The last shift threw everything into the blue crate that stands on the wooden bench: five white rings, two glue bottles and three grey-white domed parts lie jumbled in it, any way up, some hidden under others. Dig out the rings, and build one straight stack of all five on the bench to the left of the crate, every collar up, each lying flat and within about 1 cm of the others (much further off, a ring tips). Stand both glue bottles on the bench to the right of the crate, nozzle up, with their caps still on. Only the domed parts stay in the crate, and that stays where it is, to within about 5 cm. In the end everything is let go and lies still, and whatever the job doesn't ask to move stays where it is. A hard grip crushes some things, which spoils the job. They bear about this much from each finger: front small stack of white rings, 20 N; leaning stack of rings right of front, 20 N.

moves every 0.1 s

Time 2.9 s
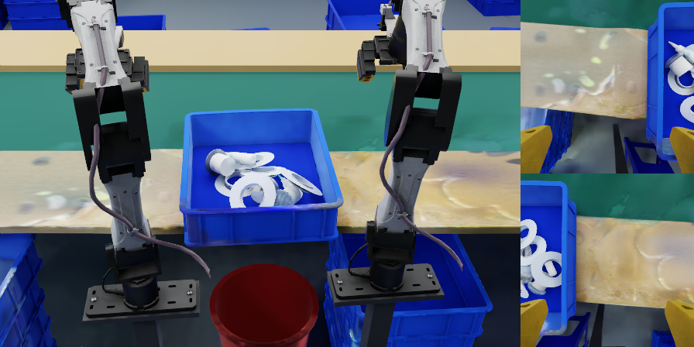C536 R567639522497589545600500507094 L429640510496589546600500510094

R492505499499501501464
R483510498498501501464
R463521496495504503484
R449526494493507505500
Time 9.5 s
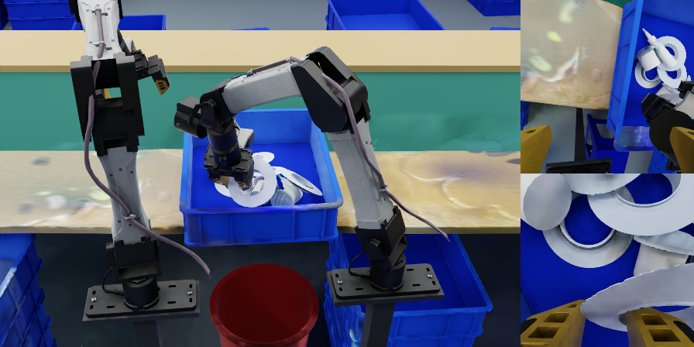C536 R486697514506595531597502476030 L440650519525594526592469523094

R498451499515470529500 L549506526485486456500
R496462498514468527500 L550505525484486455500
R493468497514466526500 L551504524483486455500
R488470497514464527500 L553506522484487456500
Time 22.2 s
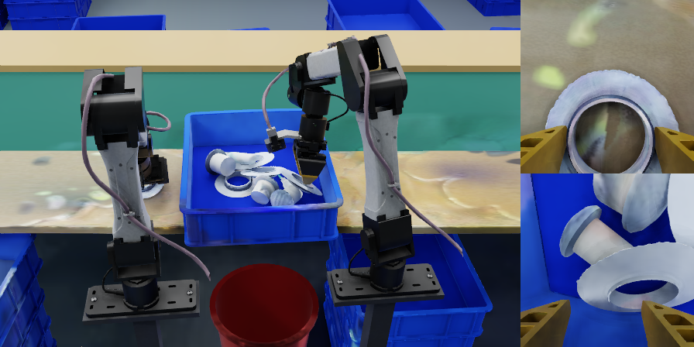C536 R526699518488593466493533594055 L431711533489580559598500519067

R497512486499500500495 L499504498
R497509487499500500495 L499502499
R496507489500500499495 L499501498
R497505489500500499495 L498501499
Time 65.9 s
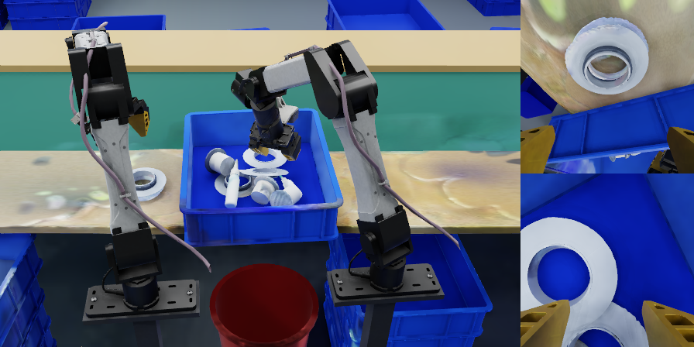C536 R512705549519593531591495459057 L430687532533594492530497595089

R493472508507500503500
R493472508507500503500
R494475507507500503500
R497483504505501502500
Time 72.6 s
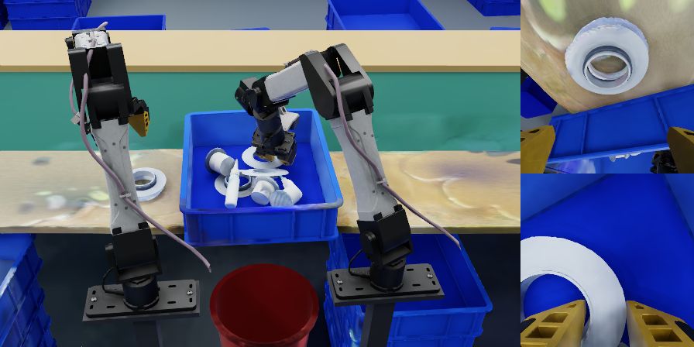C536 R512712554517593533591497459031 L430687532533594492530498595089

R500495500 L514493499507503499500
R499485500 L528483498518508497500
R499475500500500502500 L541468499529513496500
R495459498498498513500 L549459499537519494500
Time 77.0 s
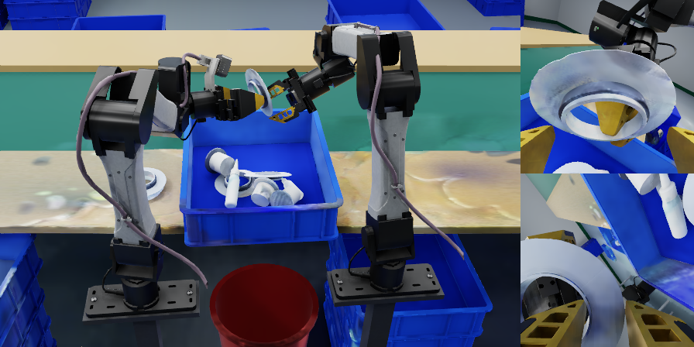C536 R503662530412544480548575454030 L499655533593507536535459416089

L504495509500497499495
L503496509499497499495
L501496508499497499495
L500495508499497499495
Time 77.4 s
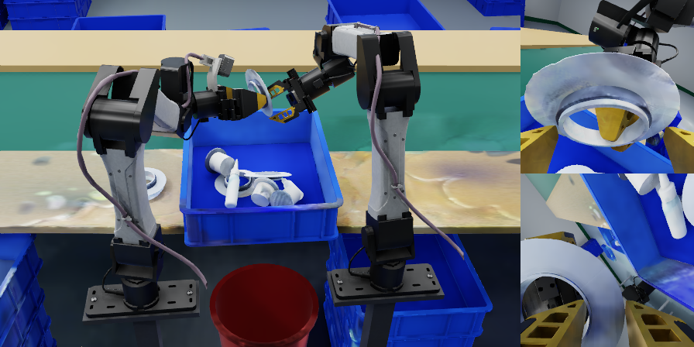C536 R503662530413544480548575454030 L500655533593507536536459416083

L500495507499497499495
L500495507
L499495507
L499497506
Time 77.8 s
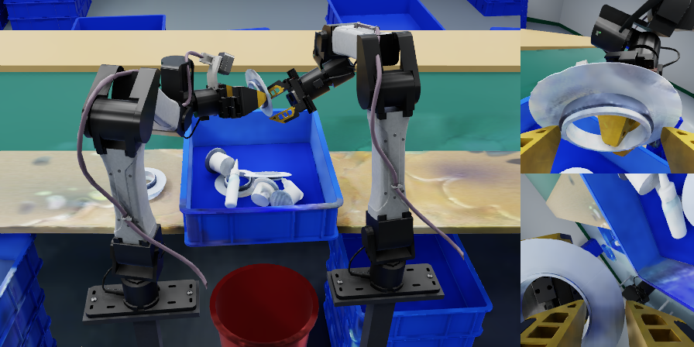C536 R503662530413544480548575454030 L500654534592506538537459417079

L499499504
L499500502
hold
hold
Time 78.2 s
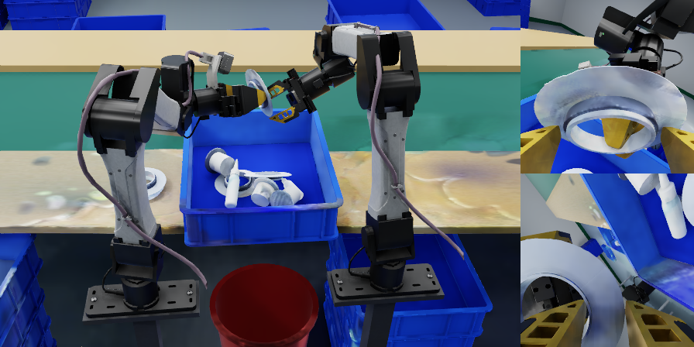C536 R503662530413544480548575454030 L500654535592506539537458417079

L500499500501500500495
L500499500501500500495
L500500500501500500495
L500500500500500500495
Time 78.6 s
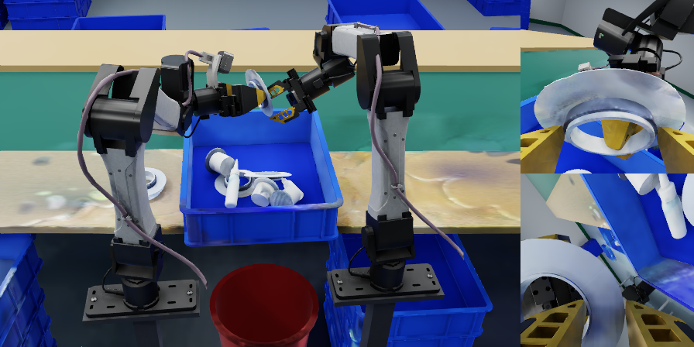C536 R503662530413544480548575454030 L500654535592506539537458417072

L500500500500500501495
L500501500500500501495
L500501500500500500495
hold
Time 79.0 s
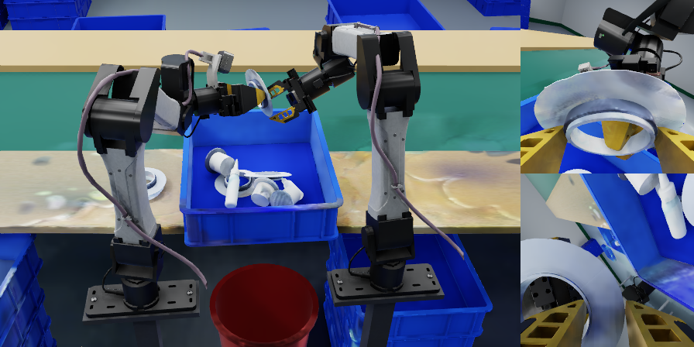C536 R503662530413544480548574454030 L500654535592506539537458417068

hold
hold
hold
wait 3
R501500500500500500515 L500501499500500500495
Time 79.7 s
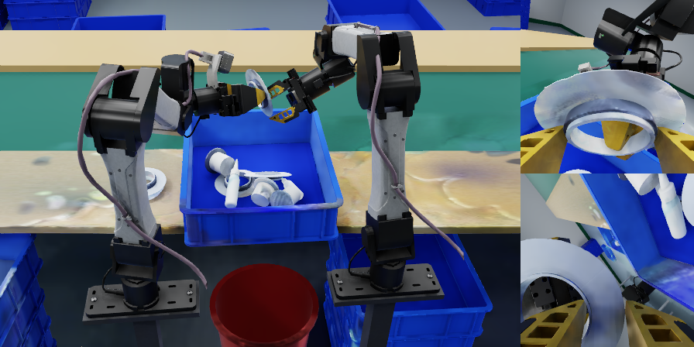C536 R503662530413544480548574454034 L500653535592506538537458417067

R500500500500500500515 L500501499500500500508
R500500500500500500508
L500502499
R503498501 L496502498
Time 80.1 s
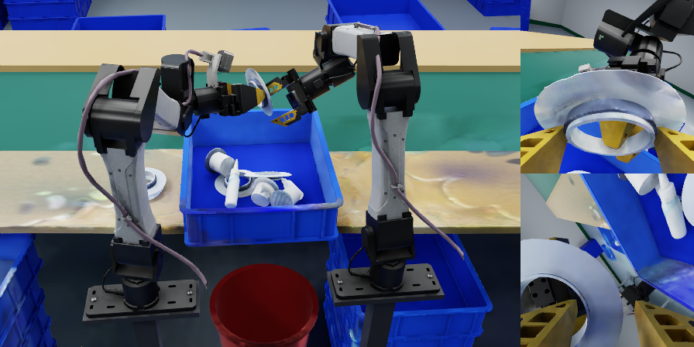C536 R503662530413544480548574454045 L500653535592505539537459417067

R506497501 L493502496
R515493504 L482504493496499501500
R522491507 L472506489493497501500
R523501511506496495513 L458506489486492502500
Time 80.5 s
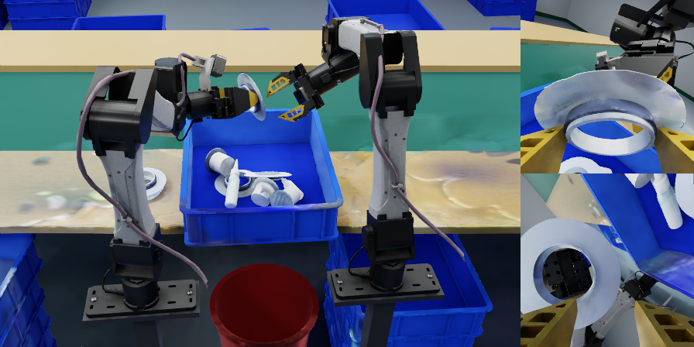C536 R508659530413544479548572450049 L494657535590510542541451423067

R521513512510493491513 L452504490481489503500
R516530512514487481506 L451503493477486504500
R515542511516483473500 L454500496478484504500
R514547509517479466500 L456492502480482505500
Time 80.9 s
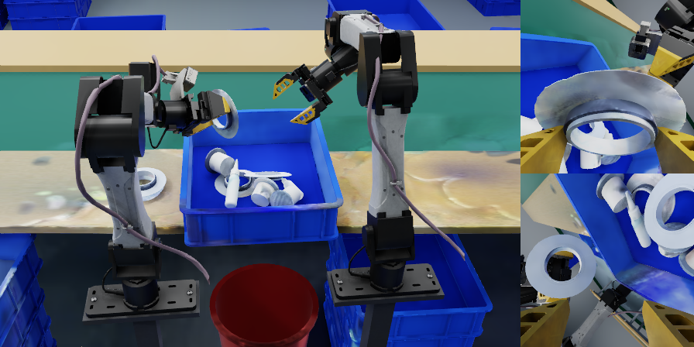C536 R513665534424561477565568466058 L478664531581532549554428456067

R511550506517477462500 L455487506481481507500
R510550504517476460500 L455489508479480508500
R511550504518477459500 L455492509477479509500
R512551504517479460500 L454498510474478510500
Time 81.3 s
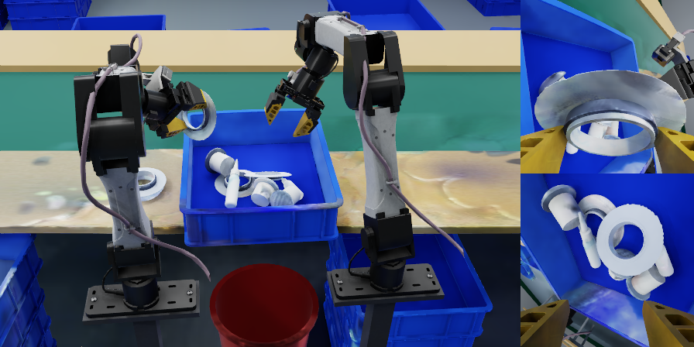C536 R512678535457588479590544497058 L465664530568554550565424494067

R514552502515481460500 L452506511470477510500
R516549496509486467500 L451513510468476511500
R516542496506490474500 L451516509467475512500
R515529497503494483500 L452521507465475512500
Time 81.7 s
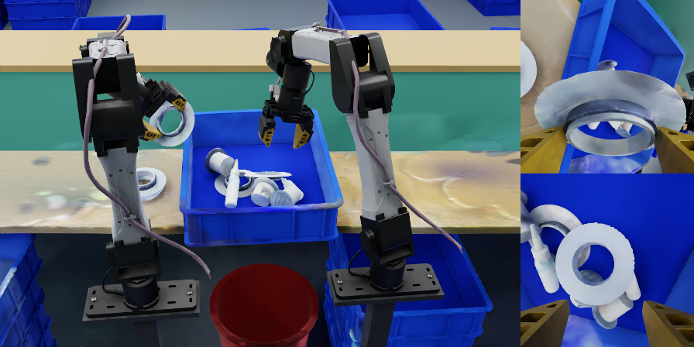C536 R513689536482598487597519515058 L453669531553575539568435533067

R512519497500497488500 L452526506464475512500
R509514496499498492500 L455534505464476513500
R506512496498498494500 L458540504463477513500
R505512495498498495500 L465548502465480513500
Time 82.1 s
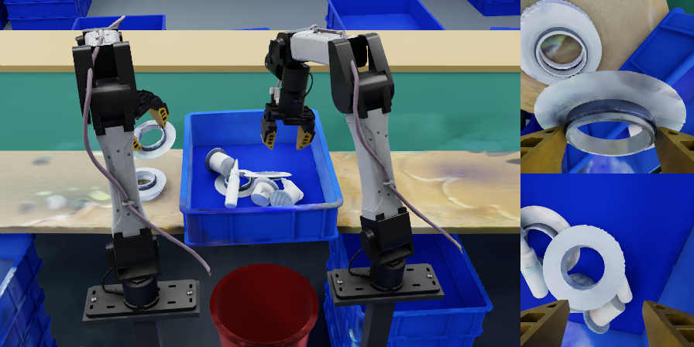C536 R515690536489599489598513516058 L439682532537593508562469573067

R504512495498498496500 L470553501466481512500
R503511495498499497500 L479545499474485510500
R502507498 L486534499482488508500
R501503499 L492514499491492505500
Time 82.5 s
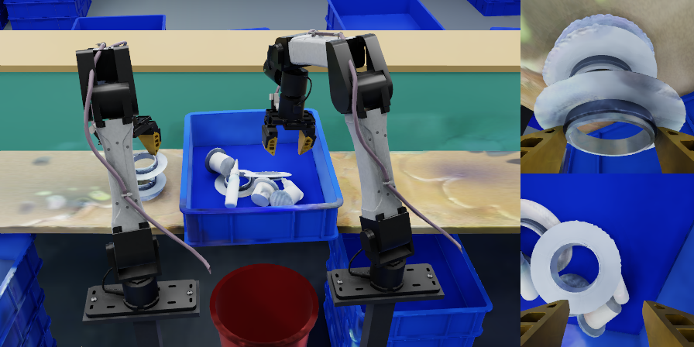C536 R516693535492599487598510517058 L433698531530594486553496585067

L495502500496495503500
L496497501499497502500
L497497500
L498497500
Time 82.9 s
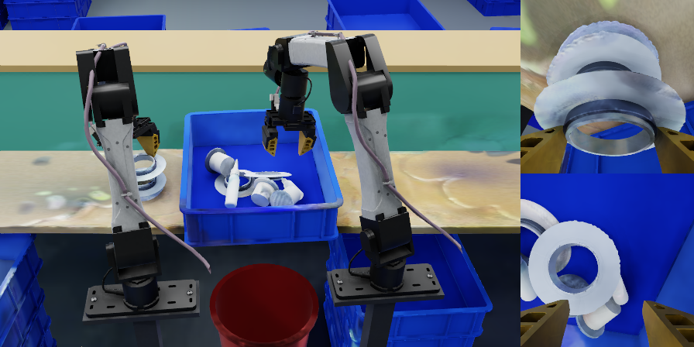C536 R516693535492599487598510517058 L432699531528595485551498586067

L498497500
L499498500
hold
hold
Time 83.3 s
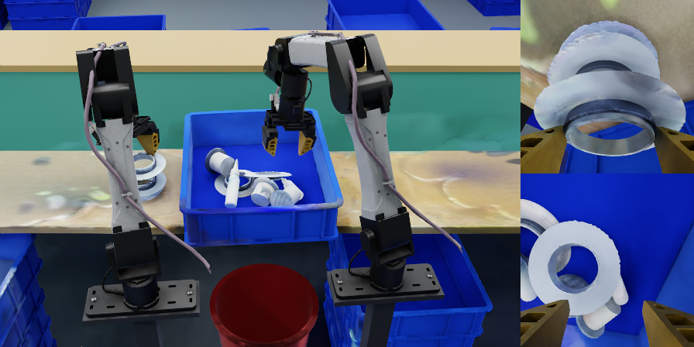C536 R516694535492599487598510517058 L432698532528595485550499587067

hold
R500504500 L499504500
R500508500 L498508500
R500516498 L496512500
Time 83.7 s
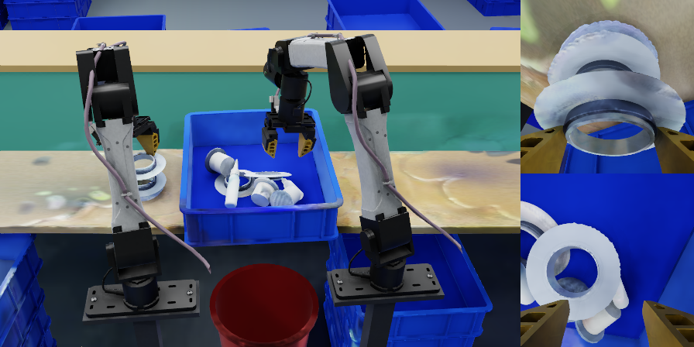C536 R516696535492599488598510517058 L432698532528595485550499587067

R500521498499499499500 L496516499
R499524496 L496518498
R499525496 L497518495
R499524496499500499495 L498517493497500499500
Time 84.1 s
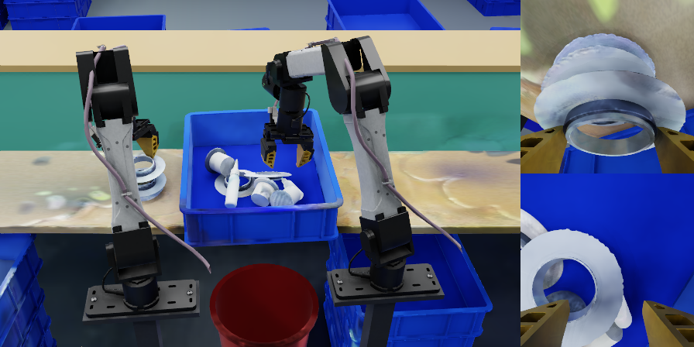C536 R515702534492599488598510518058 L432701533528595487550498587067

R500521496499500499495 L499515493497500499500
R500516496499500499495 L499512493
R500513497499501499495 L499510493
R500510498499501499495 L499509493
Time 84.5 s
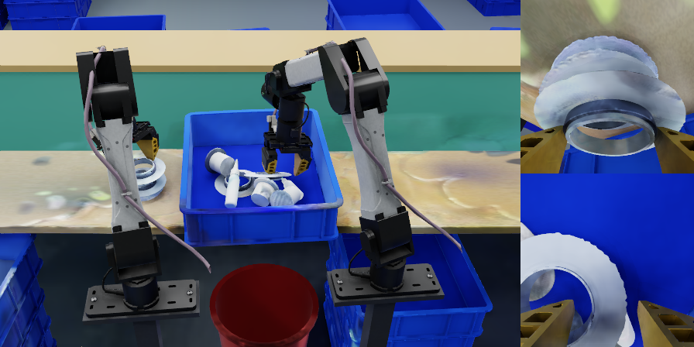C536 R515708533492599488598510519049 L432703533528595486550498587067

R501508499499501499495 L499509493
R501505499499501499495 L499509493
R501503499 L499506494
R501503499499501499495 L499504497
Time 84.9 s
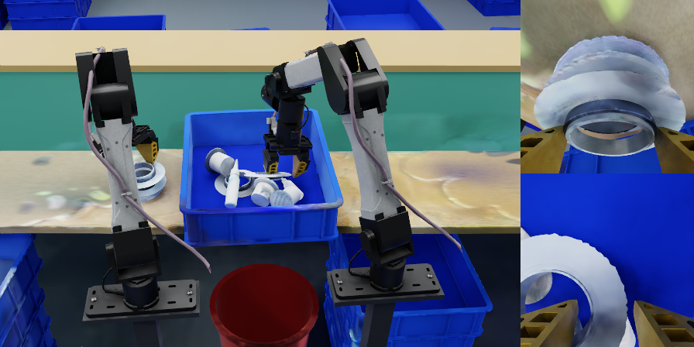C536 R515709533492599488598510519043 L431704531529595484549500587067

R501503499499501499495 L500502499
R501503499499501499495
R501502500499501499495
R500501500499501500495
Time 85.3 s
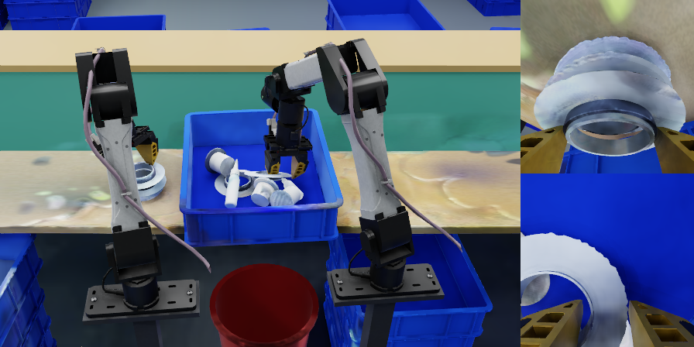C536 R515709533492599487598510518035 L431705531529595484549500587067

R500500500500501500495
R500499501500500500495
R500499500500500500495
hold
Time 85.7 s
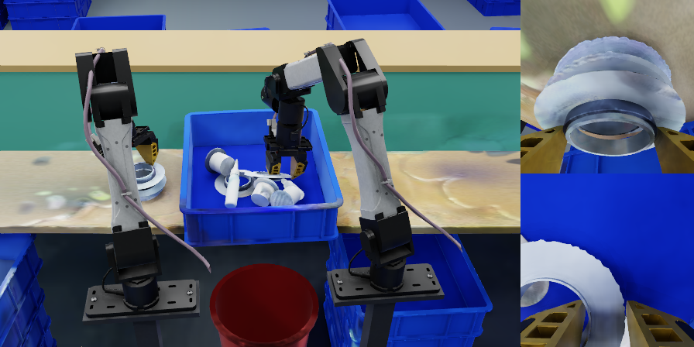C536 R515710533492599487598510518031 L431705531529594484549500587067

hold
R500499501500500500508
hold
hold
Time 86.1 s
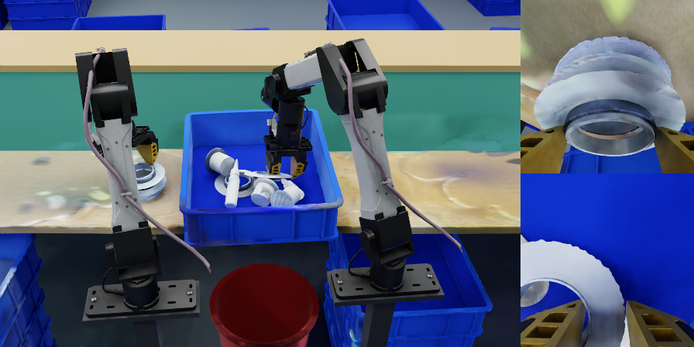C536 R515710533493599487598510518031 L431705531529594484549500587067

hold
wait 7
R500496501 L500500500500500500522
R500493501 L500500500500500500522
R498480501500501502500 L500500500500500500511
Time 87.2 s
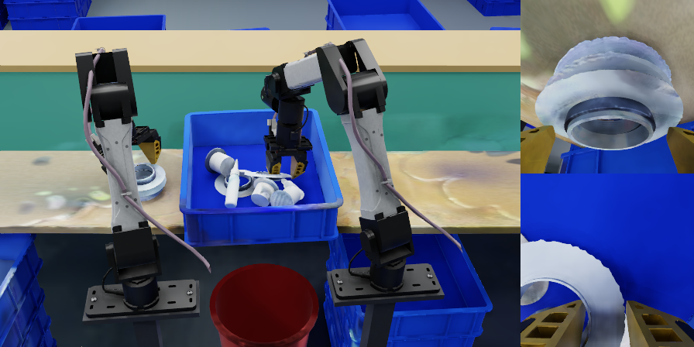C536 R515709533493599486598509518031 L431705531529594484549500587089

R497469501500502505500
R491455502496509516500 L499496500
R485442501493515527500 L499492501
R480435503491521537500 L497479503501500500500
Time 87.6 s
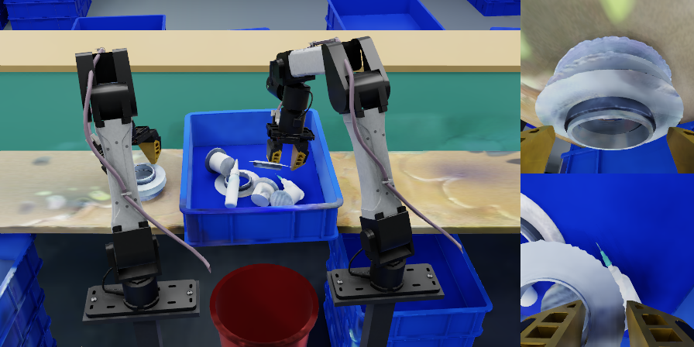C536 R515701531486596478598517512031 L431705531529594484549500587089

R477432502490524542500 L495466505503501500500
R473430499489525545500 L502452510515502498500
R471429497487525547500 L510443511526504495500
R471425495486524546500 L525436508536507491500
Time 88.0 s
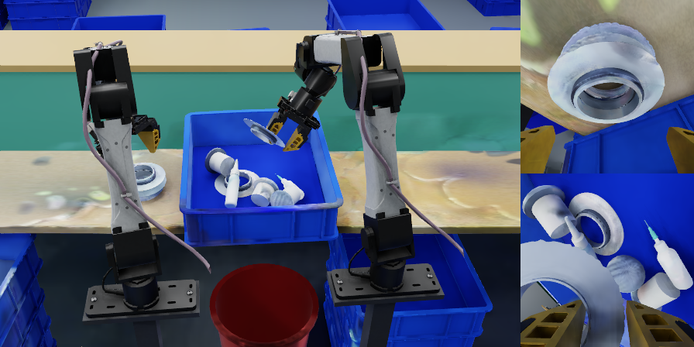C536 R509684533442577475581555479031 L432695532530595494552490585089

R472424492485523545500 L537434505542509488500
R477433490487518537500 L546444500543513485500
R482442490490513529500 L550453496541516483500
R489458491493508519500 L553459493540520482500
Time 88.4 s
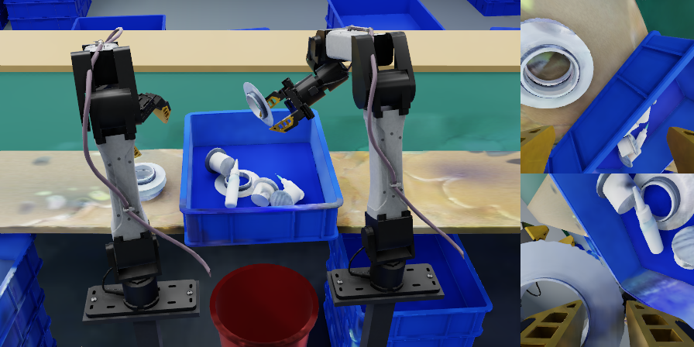C536 R503669532418553479556571458031 L442681534539585535557448564089

R495472492496505512500 L555460492539522482500
R498481493498503508500 L554460491539524483500
R500484494500502507500 L554461490539526484500
R501485494501502506500 L553462488538527485500
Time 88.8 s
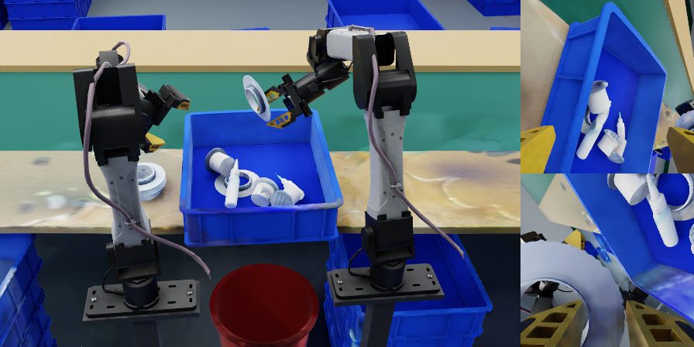C536 R502666531415548479552572454031 L455673536557559558559422521089

R501485494501501506500 L553464486536528486500
R501487495501501504500 L552465484534529487500
R500492497501500503500 L552466482533529488500
R500497498 L552467481531529490500
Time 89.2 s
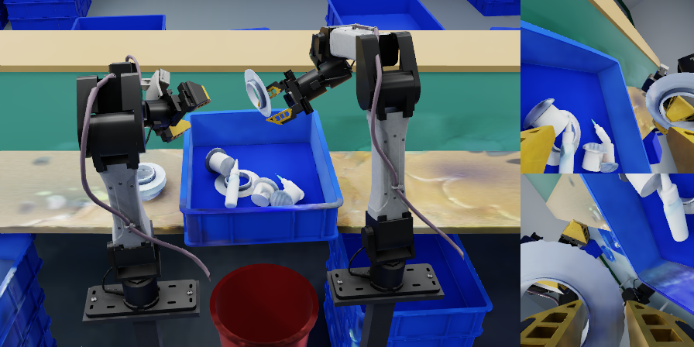C536 R502663530413545481548575455031 L469664536576528559552420471089

L552469480529529491500
L552474482524527493500
R501502500 L552482484519525494500
L542489487512519496500
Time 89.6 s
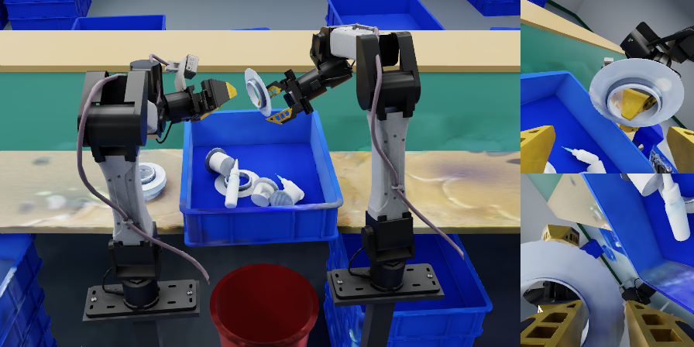C536 R502663530412544481548575454031 L486655534590506543537435433089

L531493490506514497500
L518494494502508498500
L510492495501505498500
L506490496501504499500
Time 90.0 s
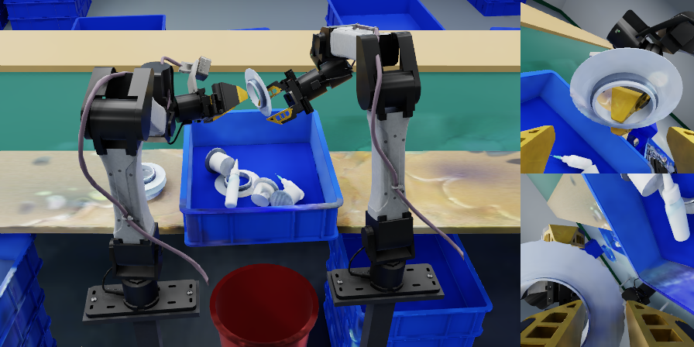C536 R502663530412544481548575455031 L491656533592504538532436430089

L505491496501504499500
L505491496502504499500
L505491496502504499500
L504491497502503499500
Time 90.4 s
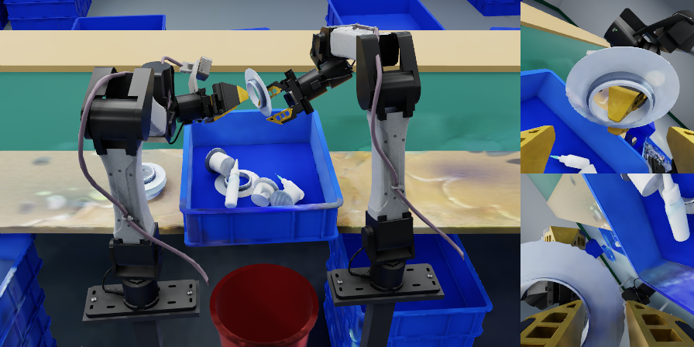C536 R502663530412544481548576455031 L491656533593504536530436429089

L503492499
L502492500
L501493501
L500496501
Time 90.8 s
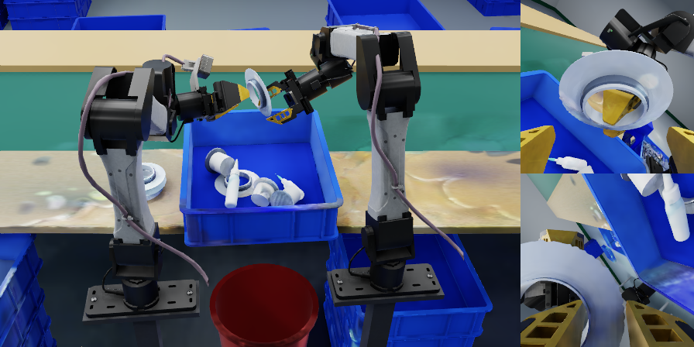C536 R502663530412544481548576455031 L492654532594503535529436428089

L500497500
hold
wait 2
L502498501501501499500
L504498501502503498500
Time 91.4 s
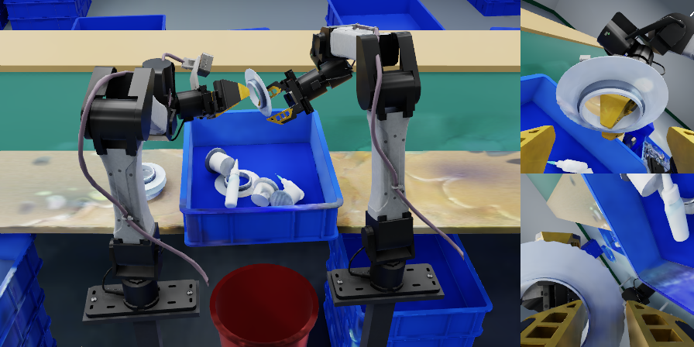C536 R502663530412544481548575455031 L492653532594501534528439426089

L508500502501505498500
L510505504499506497500
L512507504498504498500
L512507504496502499500
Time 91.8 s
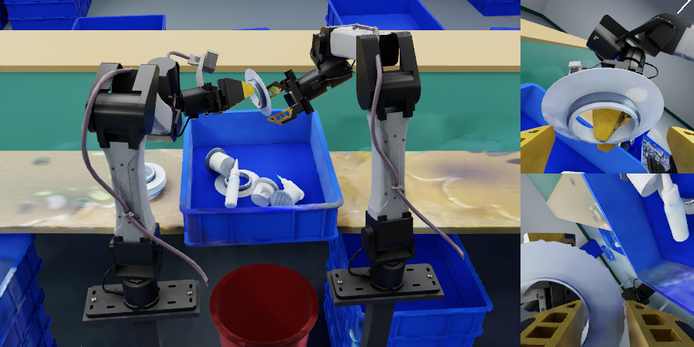C536 R502663530412544481548575455031 L496652533596498529522441422089

L510506504496501500500
L508505506
L506506507497498500500
L505508506496498500500
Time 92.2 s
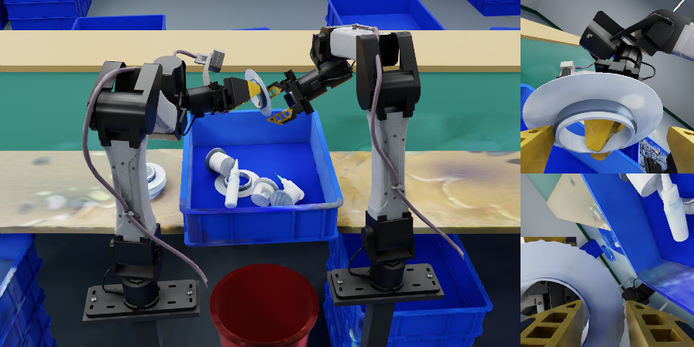C536 R502663530412544481548575455031 L499651533596497526520441422089

L504507506497498500495
L504507507497498500495
L503506506497498500495
L502506504498498500495
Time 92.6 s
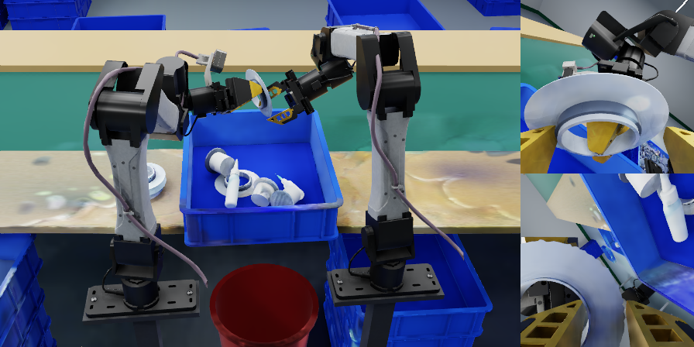C536 R502663530412544481548575455031 L499652534596497528521440423082

L502505503498499500495
L502505503
L502505503
L502504502
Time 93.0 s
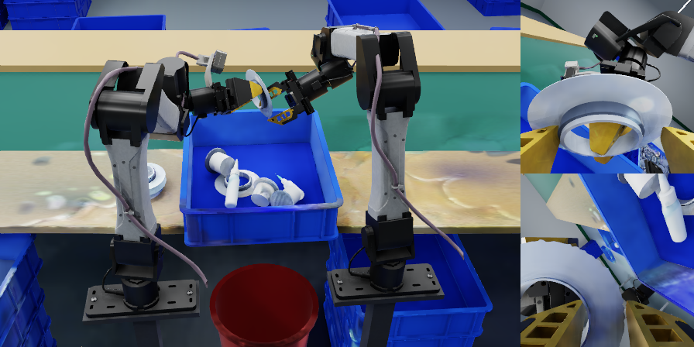C536 R502663530413545481548575455031 L500653534596498528521439423079

L501503501
R499498499 L500502501
R499498499 L500502501
R499497499
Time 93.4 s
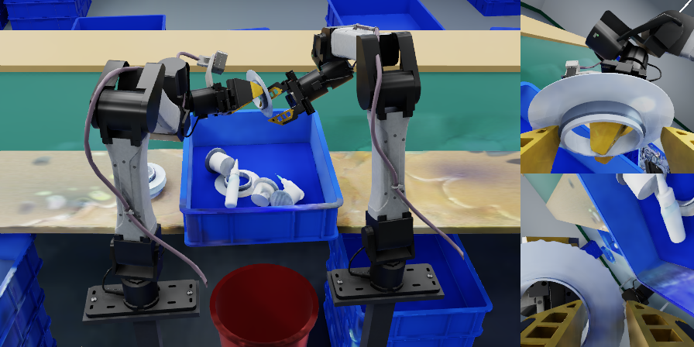C536 R503664531413545481548575454031 L500653535596498529521439424079

R499498499
R499498499
R499498499
R499498499
R499498499
R499498499
R499498499
R499498499
R499498499
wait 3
L500501501499499501500
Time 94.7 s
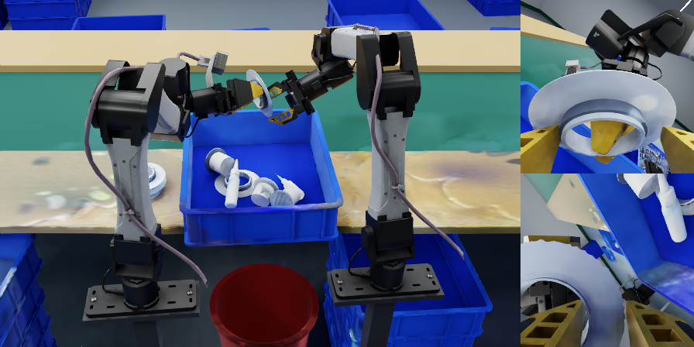C536 R502663531412545481548575454031 L500653535596498528521439424079

L501501502499498502500
L502502503499497502500
L502498503501496502500
R502501500 L502496502503497502500
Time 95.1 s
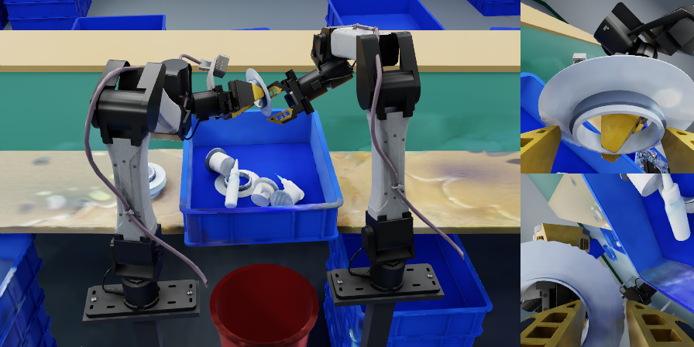C536 R502663530412543481547575454031 L500656535595501530523435428079

L501494501504497501500
L500491500505498501500
L500491500504498500500
L500491500504498500495
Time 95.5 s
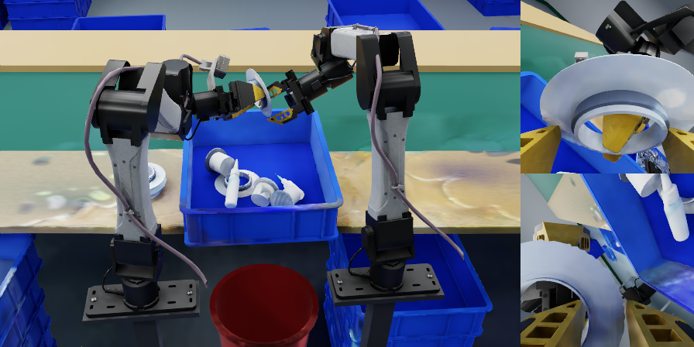C536 R502663530412544481547575454031 L501656536595502530524435428078

L500492500504498500495
L500493500503498500495
L500494501502498500495
L499496500501499500495
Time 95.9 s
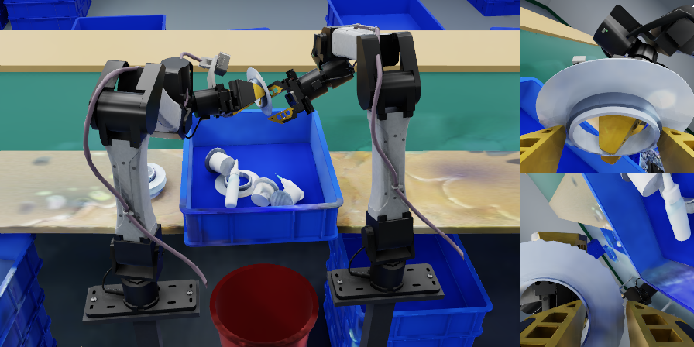C536 R502662531412543481547575454031 L501654535595501531525437426070

R500502500 L499498501500499500495
R500503500 L499500501500499500495
R500503500
R500502500 L499501502
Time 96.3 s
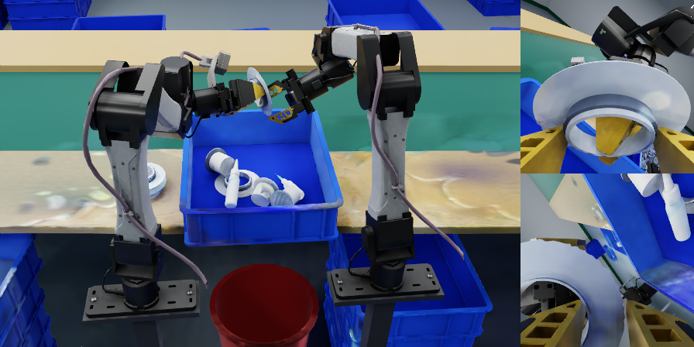C536 R502662531412543481547575454031 L501654535595501531525438426066

R500502499 L499501502
R500502500 L499501502
R500502500 L499501502
R500502500
R500502500
R500502500
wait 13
R500501500500500500514 L500501500500500500495
R500500500500500500514 L500501500500500500495
R500499499499500500507 L500500499500501500495
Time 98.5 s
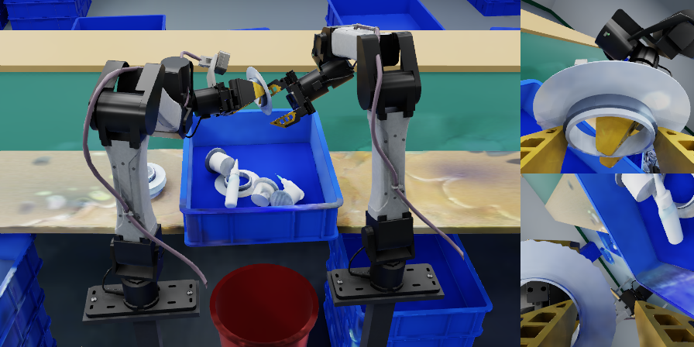C536 R503664531413546482549575455045 L501654536594501533527438427065

R498497499 L501501497500502500508
R498497500 L498501496
R498497499 L495501494
R498497499 L486504491497501500500
